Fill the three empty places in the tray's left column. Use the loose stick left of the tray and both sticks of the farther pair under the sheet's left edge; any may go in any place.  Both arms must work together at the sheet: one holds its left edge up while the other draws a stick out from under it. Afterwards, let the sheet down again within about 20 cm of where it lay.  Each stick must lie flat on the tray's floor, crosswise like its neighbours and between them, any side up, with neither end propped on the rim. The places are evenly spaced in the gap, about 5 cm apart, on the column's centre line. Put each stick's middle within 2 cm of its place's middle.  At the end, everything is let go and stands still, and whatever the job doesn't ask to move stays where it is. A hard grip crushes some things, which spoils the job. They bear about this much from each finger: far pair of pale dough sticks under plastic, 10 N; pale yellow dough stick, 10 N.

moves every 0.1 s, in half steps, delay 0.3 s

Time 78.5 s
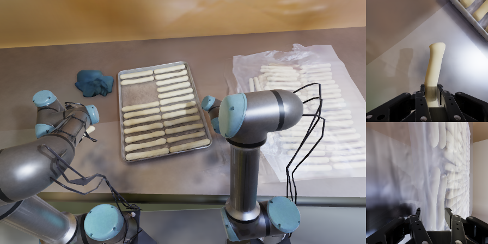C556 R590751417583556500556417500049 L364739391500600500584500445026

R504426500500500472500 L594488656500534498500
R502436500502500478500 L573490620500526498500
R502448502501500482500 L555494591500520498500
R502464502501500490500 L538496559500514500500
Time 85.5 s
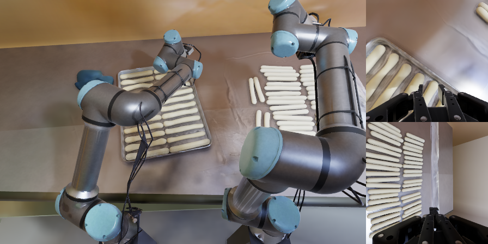C556 R630644419573568500568427500002 L504732486522596516574494433033

L737514464508446477500
L737514464508446475500
L737518464508446475500
L737520464508446475500
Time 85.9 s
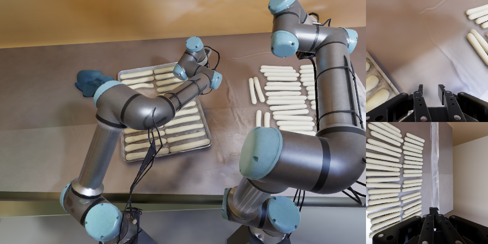C556 R630644419573568500568427500002 L532733482526593525586489451033

L737520464508446475500
L725530471508448477500
L712538478508450477500
L673554497507462483500
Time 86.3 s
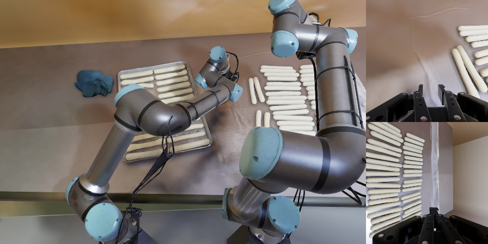C556 R630644419573568500568427500002 L561736478528590534594481471033

L637566513505476488500
L593562519503486492500
L560554523502494496500
L535536517
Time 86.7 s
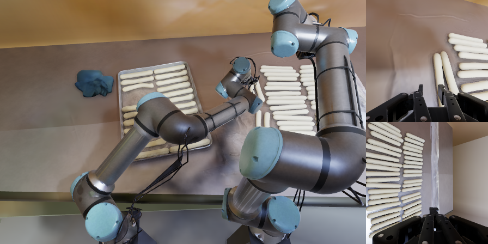C556 R630644419573568500568427500002 L586741475528586543596474489033

L519520512
L510508507
L506502504
L502498502
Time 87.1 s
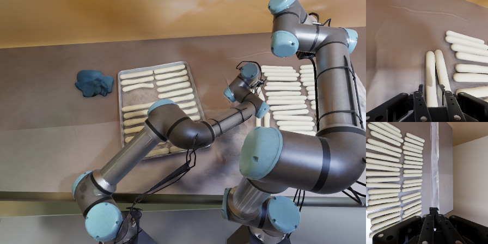C556 R630644419573568500568427500002 L595748478528585545596472493033

L502496502
L500496500
L500496500
hold
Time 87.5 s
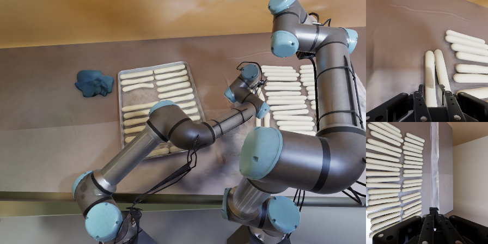C556 R630644419573568500568427500002 L596749478528585545596472493033

hold
L503508508
L507520517
L512534525
L514548531
L512546529
L510540525
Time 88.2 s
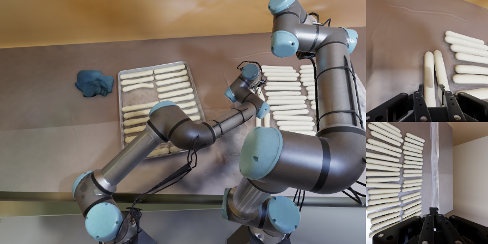C556 R630644419573568500568427500002 L596749479529584545596471493033

L509534519
L507528515
L503520510
L501514508
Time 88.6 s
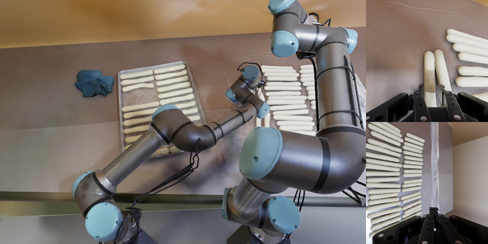C556 R630644419573568500568427500002 L598754482529584545596472493033

L500510506
L498506504
L498506502
L498504502
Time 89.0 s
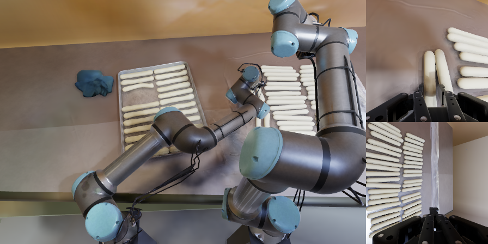C556 R630644419573568500568427500002 L599756483529584545596472493033

L498504502
hold
hold
hold
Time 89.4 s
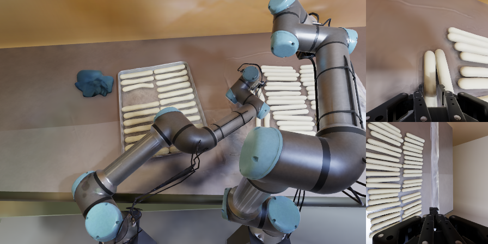C556 R630644419573568500568427500002 L599757484529585545596472493033

hold
hold
L500498500500502500493
R500498500 L500498500500502500493
L500498500500502500493
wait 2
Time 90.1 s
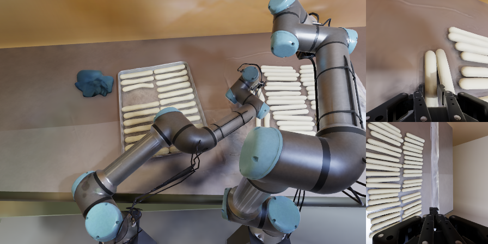C556 R630644419573568500568427500002 L599757484529585545596472492033

hold
hold
L498500500500498500506
L498500500500498500506
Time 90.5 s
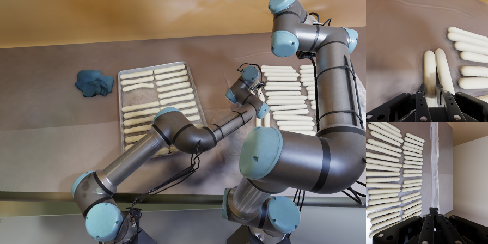C556 R630644419573568500568427500002 L599757484529585545596472492027

L500500500500498500506
L500500500500498500506
hold
hold
hold
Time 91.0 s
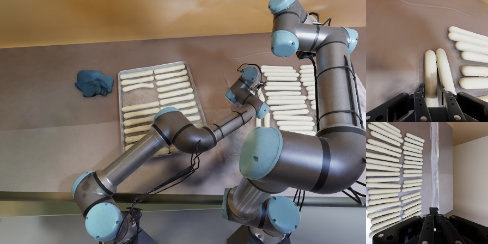C556 R630644419573568500568427500002 L598758484529585545596472492032

hold
hold
hold
hold
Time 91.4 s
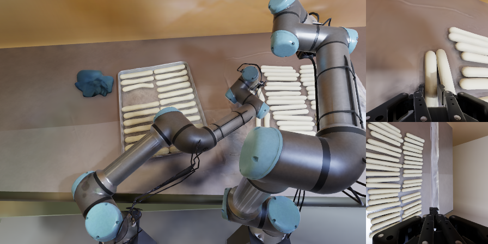C556 R630644419573568500568427500002 L598757484528585545596472493032

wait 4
L498502500500502500493
R500502500 L500502500500502500493
L498502500500500500493
hold
hold
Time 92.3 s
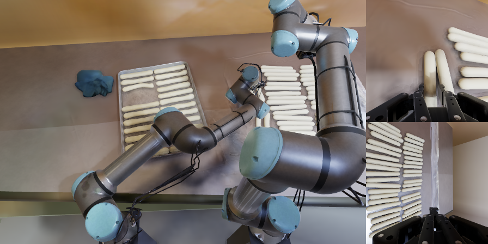C556 R630644419573568500568427500002 L599757484529585545596472492032

hold
hold
hold
L494484496
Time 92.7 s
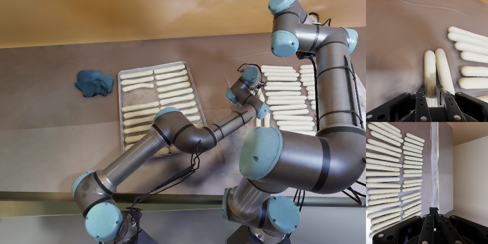C556 R630644419573568500568427500002 L599757484529584545595471492026

L493472491
L489438485
L487404483
L465380485500506498500
L441370487500512498500
L410388493500522498500
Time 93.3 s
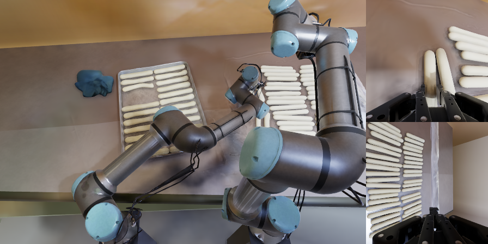C556 R630644419573568500568427500002 L598756483528585545596472492026

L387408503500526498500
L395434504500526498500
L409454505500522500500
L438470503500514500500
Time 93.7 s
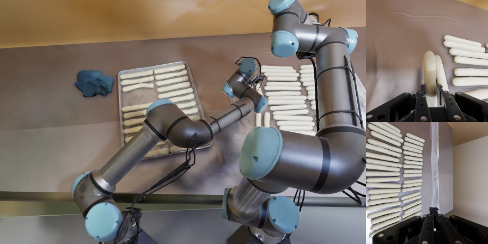C556 R630644419573568500568427500002 L592742481531585543595471488026

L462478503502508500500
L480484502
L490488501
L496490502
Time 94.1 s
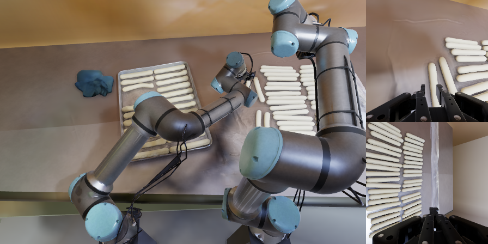C556 R630644419573568500568427500002 L581737481535585540594471479025

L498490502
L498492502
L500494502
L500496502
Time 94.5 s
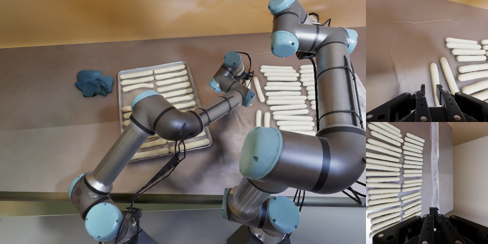C556 R630644419573568500568427500002 L579736481535585540593472478025

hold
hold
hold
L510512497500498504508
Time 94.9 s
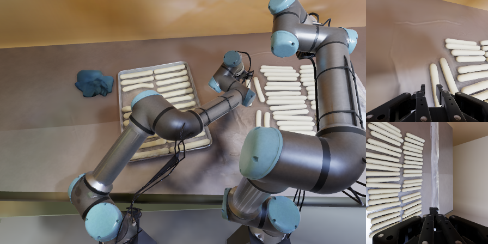C556 R630644419573568500568427500002 L579735482535584540593471478025

L519526493501496508508
L539552485503492516508
L558578476502488524508
L566586473504486528500
L568590473504486528500
L558576476504488524500
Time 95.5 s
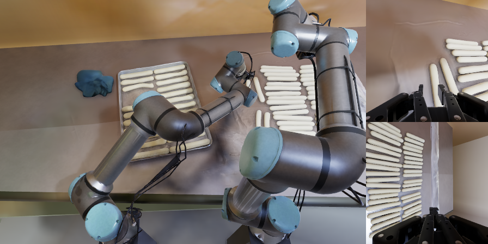C556 R630644419573568500568427500002 L581737481532585541594474479033

L546564480503492518500
L529546486501494512500
L519532489501496508500
L511522493
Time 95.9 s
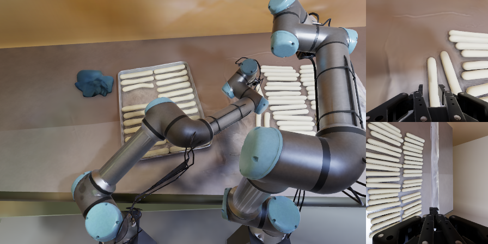C556 R630644419573568500568427500002 L588746479520587544598485485033

L506516494
L504512494
L502510496
L502510496
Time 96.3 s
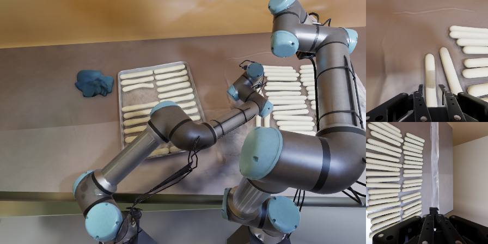C556 R630644419573568500568427500002 L591749478516588546598489487033

L500506498
L500504498
hold
hold
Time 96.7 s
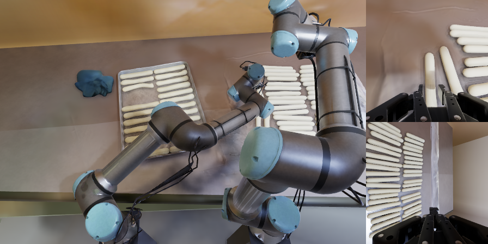C556 R630644419573568500568427500002 L591750477515588546599490487033

hold
hold
hold
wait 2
L500496502
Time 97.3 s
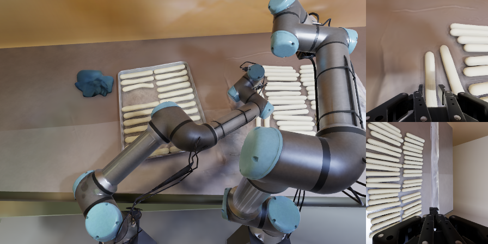C556 R630644419573568500568427500002 L591751477515588546599490487033

L503512508
L505530514
L507538519
L504550520
L505544518
L503538516
L501528512
L501520508
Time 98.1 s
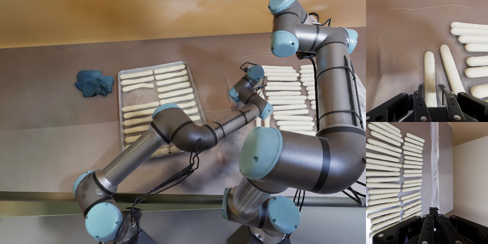C556 R630644419573568500568427500002 L592754479515588546599490487033

L500514506
L500510504
L498508502
L498508502
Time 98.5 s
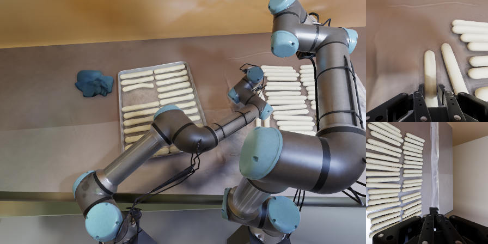C556 R630644419573568500568427500002 L593757480515588546599490487033

L498506500
L498504500
hold
hold
